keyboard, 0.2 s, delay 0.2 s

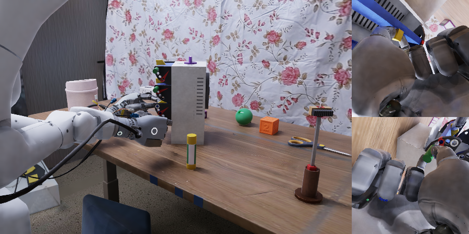R -59 288 941, -4 25 97, -87 -48 9, 12, tips -53 -158 226, -52 -177 226, -25 -142 131, -7 -151 124, 12 -154 121. L -56 270 1085, 99 14 -9, 9 0 100, 8, tips -49 156 222, -50 173 224, -20 145 129, -1 149 124, 18 154 119. Camera 394, 0 28 96, 100 0 0

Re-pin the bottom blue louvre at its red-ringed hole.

R> d1 w4 x12 L> x8
